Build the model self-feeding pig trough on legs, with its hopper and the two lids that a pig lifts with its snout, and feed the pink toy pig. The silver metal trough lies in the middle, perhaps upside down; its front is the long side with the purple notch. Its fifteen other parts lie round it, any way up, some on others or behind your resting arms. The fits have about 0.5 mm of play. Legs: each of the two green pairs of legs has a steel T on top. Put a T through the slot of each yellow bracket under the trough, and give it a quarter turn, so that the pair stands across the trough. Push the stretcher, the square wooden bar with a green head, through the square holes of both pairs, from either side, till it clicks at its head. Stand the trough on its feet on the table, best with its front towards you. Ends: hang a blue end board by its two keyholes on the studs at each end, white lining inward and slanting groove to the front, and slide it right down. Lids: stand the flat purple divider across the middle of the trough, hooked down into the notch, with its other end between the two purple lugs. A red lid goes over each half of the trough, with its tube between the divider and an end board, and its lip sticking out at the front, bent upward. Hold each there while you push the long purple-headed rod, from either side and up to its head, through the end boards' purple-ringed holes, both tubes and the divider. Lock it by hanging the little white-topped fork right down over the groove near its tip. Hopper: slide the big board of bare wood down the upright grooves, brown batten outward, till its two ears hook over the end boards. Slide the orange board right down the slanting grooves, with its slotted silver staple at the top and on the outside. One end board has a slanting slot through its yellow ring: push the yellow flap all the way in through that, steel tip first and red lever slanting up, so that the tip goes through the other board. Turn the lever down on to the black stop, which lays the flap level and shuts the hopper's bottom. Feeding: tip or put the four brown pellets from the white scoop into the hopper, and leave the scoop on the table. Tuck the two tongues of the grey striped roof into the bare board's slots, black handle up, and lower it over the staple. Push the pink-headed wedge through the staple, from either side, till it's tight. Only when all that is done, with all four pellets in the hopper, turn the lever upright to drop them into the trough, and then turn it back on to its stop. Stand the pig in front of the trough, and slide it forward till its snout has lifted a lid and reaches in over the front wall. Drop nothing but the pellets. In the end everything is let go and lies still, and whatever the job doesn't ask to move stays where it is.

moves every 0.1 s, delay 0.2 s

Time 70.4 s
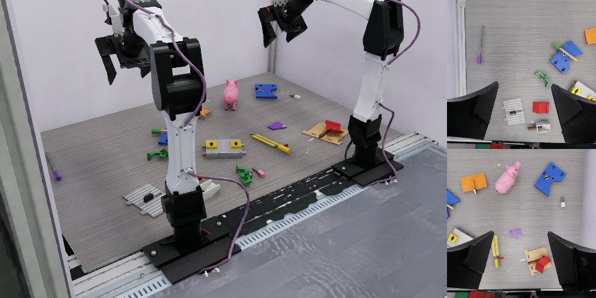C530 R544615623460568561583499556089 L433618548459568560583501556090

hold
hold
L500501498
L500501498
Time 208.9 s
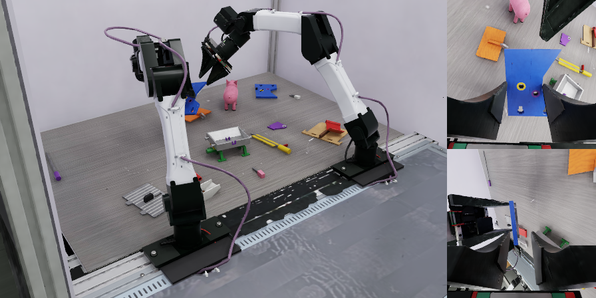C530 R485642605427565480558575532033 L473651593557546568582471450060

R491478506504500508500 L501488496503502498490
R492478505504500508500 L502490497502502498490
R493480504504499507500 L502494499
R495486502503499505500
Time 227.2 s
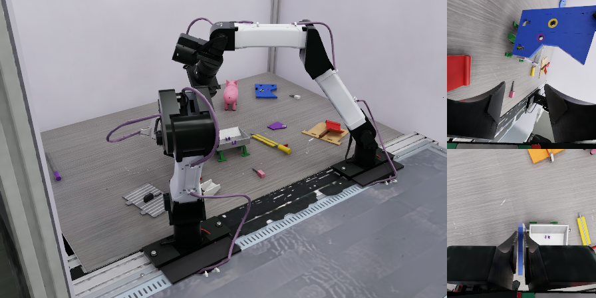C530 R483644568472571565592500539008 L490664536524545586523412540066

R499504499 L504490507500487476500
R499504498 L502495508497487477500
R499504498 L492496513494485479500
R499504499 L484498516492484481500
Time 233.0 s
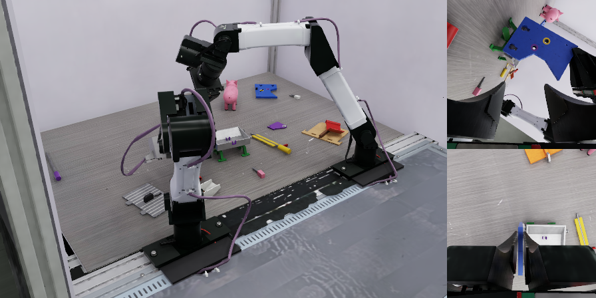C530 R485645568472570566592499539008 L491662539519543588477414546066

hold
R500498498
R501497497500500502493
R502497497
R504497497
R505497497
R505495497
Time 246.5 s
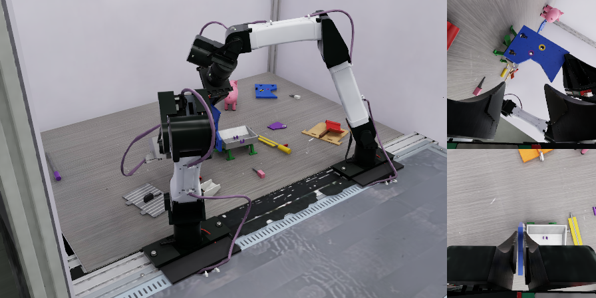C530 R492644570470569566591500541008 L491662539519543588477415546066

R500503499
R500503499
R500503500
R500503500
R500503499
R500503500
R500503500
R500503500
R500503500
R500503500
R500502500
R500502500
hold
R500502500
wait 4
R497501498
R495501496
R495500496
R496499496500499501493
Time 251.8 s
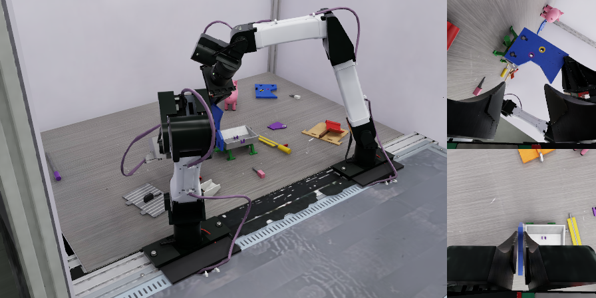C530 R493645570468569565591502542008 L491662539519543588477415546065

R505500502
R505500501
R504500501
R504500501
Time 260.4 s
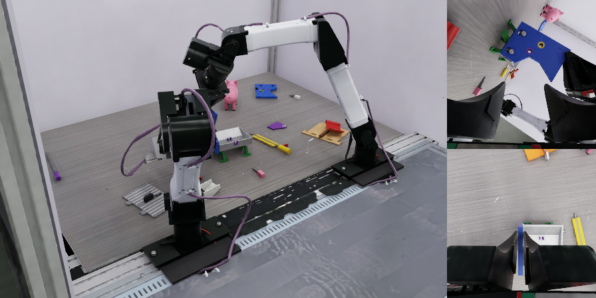C530 R488647568471570566591498542008 L491662539519543588477415547065

R490492495
R490492495500499503493
R492492495500499503493
R492492495500499504493
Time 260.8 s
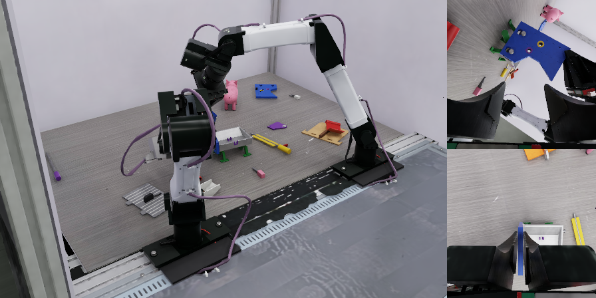C530 R488647568472570566591497542008 L491662539519543588477415547065

R492492495500499504493
R492492495500499504493
R492492495500499504493
R493492495500499504493
R493492496500499504493
R494492497500500504493
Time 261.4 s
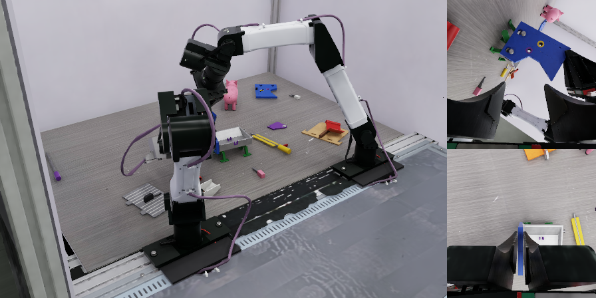C530 R488647567472570566591496542008 L491662539519543588477415547065

R494493499500500504493
R495493501500501503493
R497494502
R497494502
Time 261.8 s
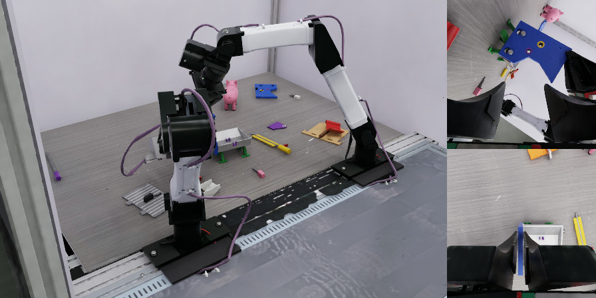C530 R487647566471570566590497543008 L491662539519543588477415547065

R500497502
R501499502
R501499502
R501499502
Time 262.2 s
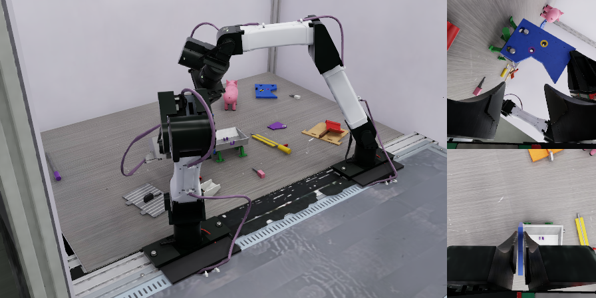C530 R486646566470569566591499542008 L491662539519543588477415547065

R501499502
R501499502
R501499502
R501499501
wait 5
R500500500
R498499499
R497499498
R496500498
R496502498
R496503497500500500493
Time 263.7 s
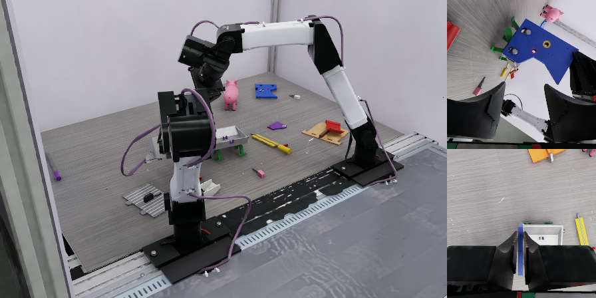C530 R485644566469569565591501542008 L491662539519543588477415547065

R496503496
R496502496
R495501495
R494501494
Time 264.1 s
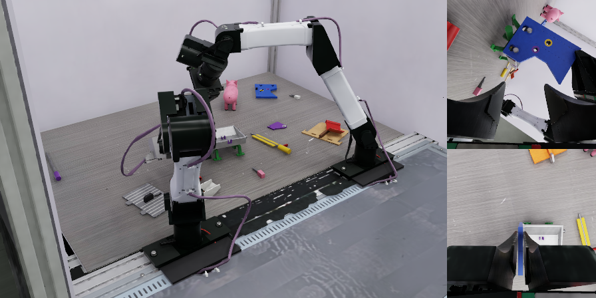C530 R484644566469569565591501542008 L491662539519543588477415547065

R496503494
R498504494
R499504495
R500504496
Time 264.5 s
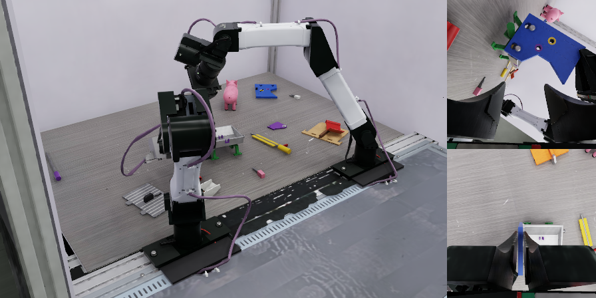C530 R483643566469569565591502541008 L491662539519543588477415547065

R499503496
R499503496
R499502498
hold
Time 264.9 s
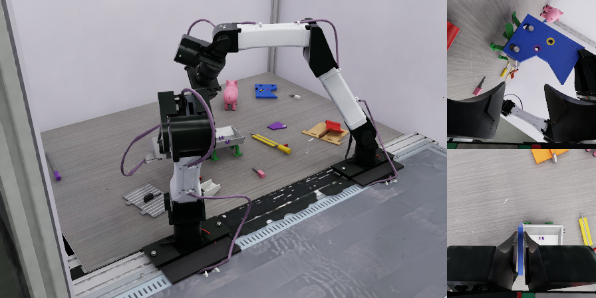C530 R483644565469569565591501542008 L491662539519543588477415547065

hold
R500499502
R500499502
R500499502
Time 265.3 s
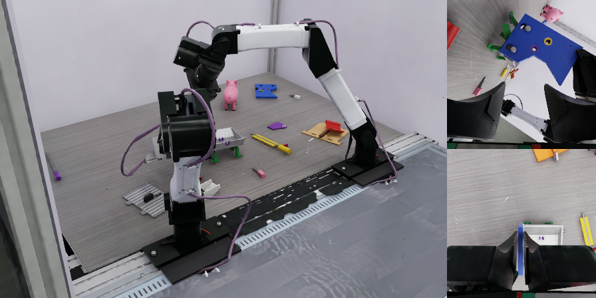C530 R483644564469569565591500542008 L491662539519543588477415547065

R500499502
hold
R500499500
R499500499500500499493
R497499498
R496499497
R497500497
R499501496501500499493
R499501495
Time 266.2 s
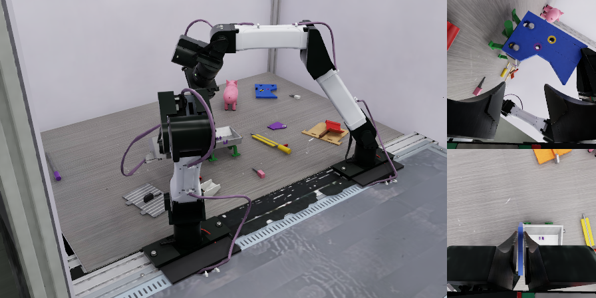C530 R481643564469569565591501542008 L491662539519543588477415547065

R498500494
R495500494
R494499494
R497501495
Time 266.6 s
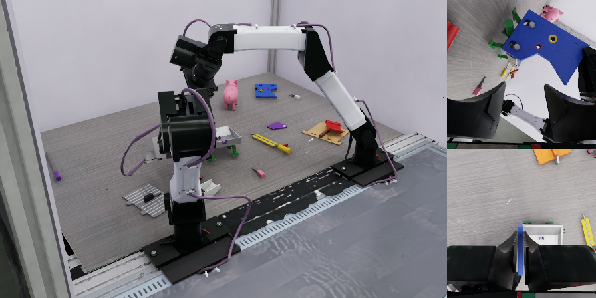C530 R480643564469568566591501542008 L491662539519543588477415547065

R500502496
R503502496
R503502497
R502502497
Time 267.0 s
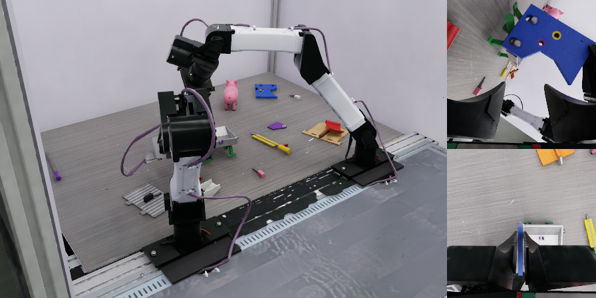C530 R478643563469568566591501542008 L491662539519543588477415547065

R501502497
R501502497
R501502498
R501501499
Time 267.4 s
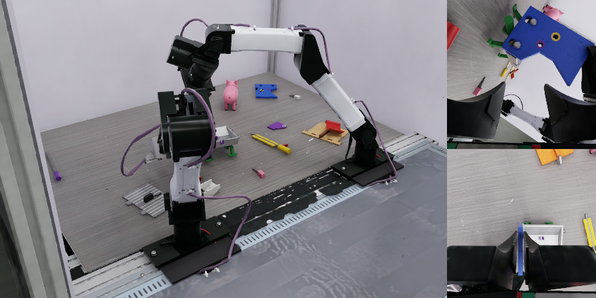C530 R479643563469568566591500542008 L491662539519543588477415547065

hold
hold
hold
hold
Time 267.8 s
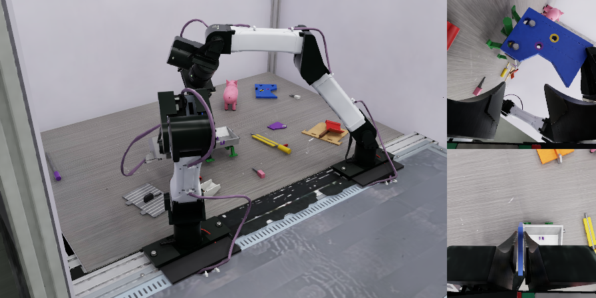C530 R479643562469569566591500542008 L491662539519543588477415547065

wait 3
R499499499
R498499498
R497498498
R496498497
R496498497
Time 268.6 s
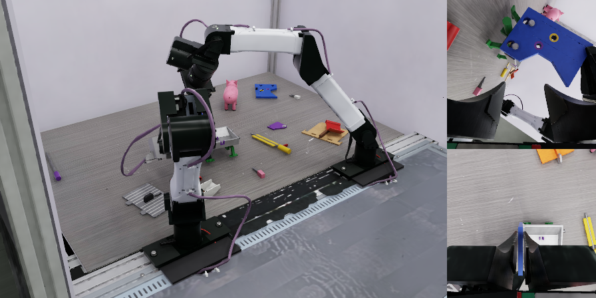C530 R478643562469569566591500542008 L491662539519543588477415547065

R497498496
R498498497
R498498496500500500493
R497498497
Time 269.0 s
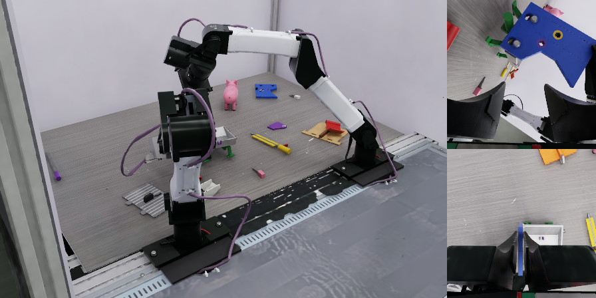C530 R476642561469568566591501542008 L491662539519543588477415547065

R498499497
R499500498
hold
hold
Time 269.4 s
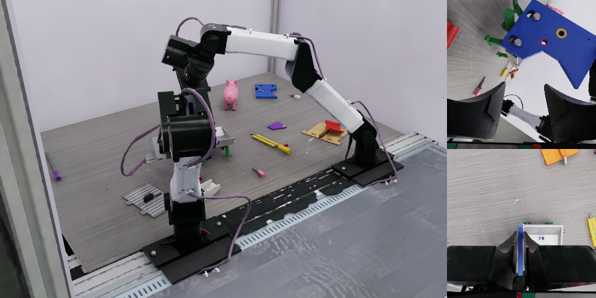C530 R475642561469568566591501542008 L491662539519543588477415547065

hold
hold
hold
R501500502
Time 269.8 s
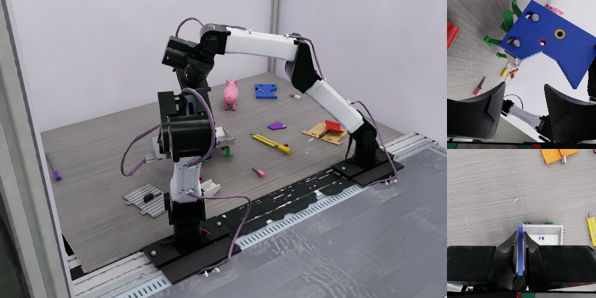C530 R476642561469568566591500542008 L491662539519543588477415547065

R501501505500500501493
R501502508
R502501510
R501491511499500505493
R502485510498500506493
R504486512498500505493
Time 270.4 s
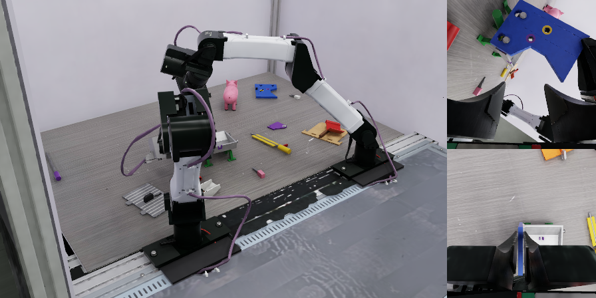C530 R476647561471569567591497542008 L491662539519543588477415547065

R505489513498500504493
R505493512498500503493
R506495511
R507497511
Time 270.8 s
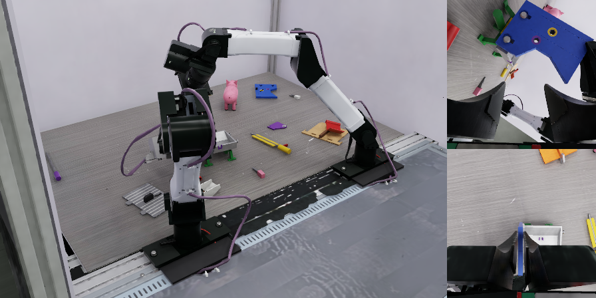C530 R477645562469568567591500542008 L491662539519543588477415547065

R509497512
R510498514
R511499515
R511499514499500500493
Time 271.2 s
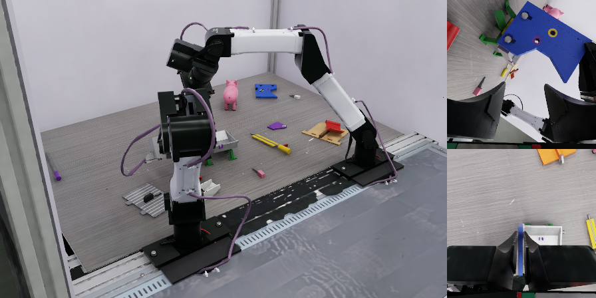C530 R478645563468567567591501542008 L491662539519543588477415547065

R511501512
R510502511
R509505511
R508507511
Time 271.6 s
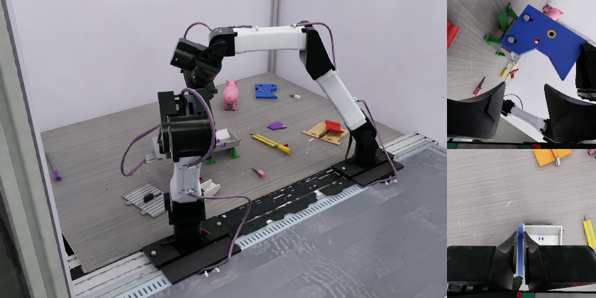C530 R480645565468567567591502541008 L491662539519543588477415547065

R507508508499500498493
R506508505
R505505504
R506505504
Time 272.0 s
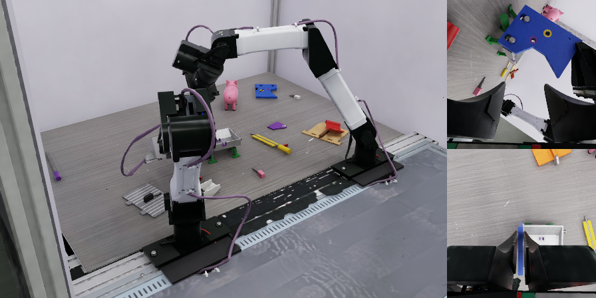C530 R481647566468567567591501541008 L491662539519543588477415547065

R505505504
R506505504
R505504504
R506504504
R505504504
R505504504
R504504503499500497493
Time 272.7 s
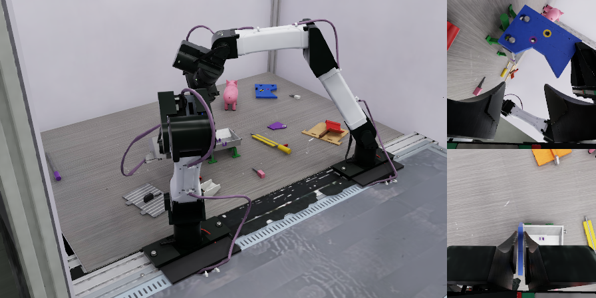C530 R481647566468566567591502541008 L491662539519543588477415547065

R504504503499500497493
R504504502499500497493
R503504500
R502503499
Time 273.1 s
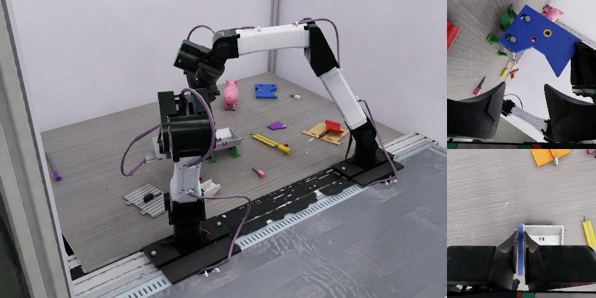C530 R482647567468567567591502541008 L491662539519543588477415547065

R502503499
R502503499
R502503499
R502503498
R502503499
R502503499
R502503499
R502503499
R502502498
R501502498
R500502499
R498502499
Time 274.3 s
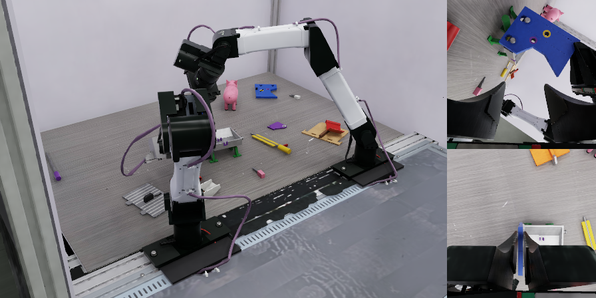C530 R482647567469567567591501541008 L491662539519543588477415547065

R497501498
R497502499
R496501499
R499503500
R501505501500500500493
R501505501
R501505501
R501505501
R501505501
R501505501
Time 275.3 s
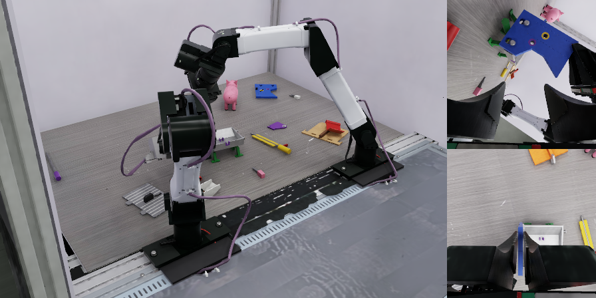C530 R483647567470568567591500541008 L491662539519543588477415547065

R501505501
R502505501
R502505501
R502505501
R502504501
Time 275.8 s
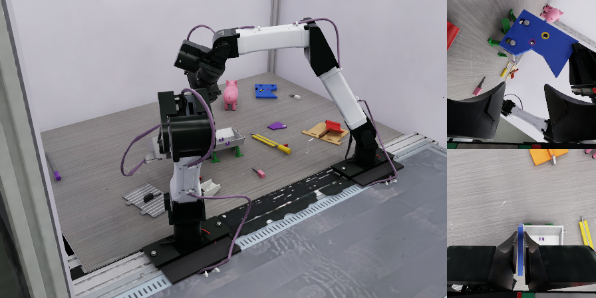C530 R483647567469568567591500542008 L491662539519543588477415547065

R502505501
R501503500
R500501500
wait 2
R500501500500500500532
R500501500500500500532
R500501500500500500528
R496498500
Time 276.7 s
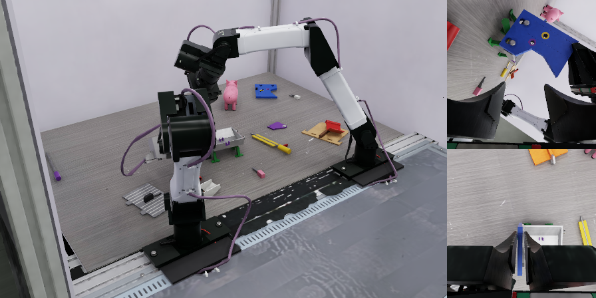C530 R484648567471568567591497542037 L491662539519543588477415547065

R495497500500501504500
R495497499500501504500
R495497500500501504500
R496489494500501505500
R497482488501501505500
R502478485501501504500
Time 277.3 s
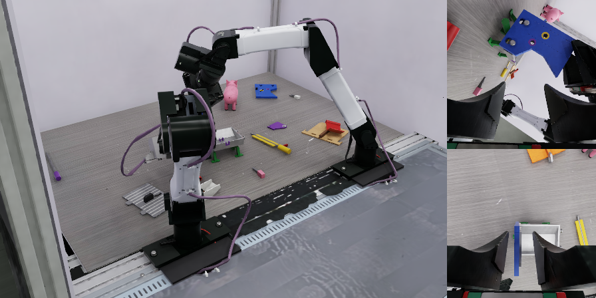C530 R484648567472568567591496542038 L491662539519543588477415547065

R508473484501501502500
R510470478
R512466474502500501500
R514449491501500508506
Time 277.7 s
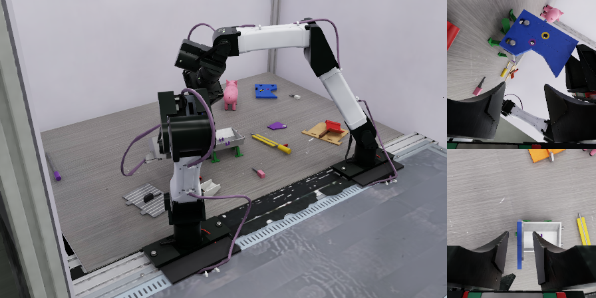C530 R485645564471569567591498541038 L491662539519543588477415547065

R517439510500501514506
R521430538501504519510
R521417557502505525506
R518425575504507526510
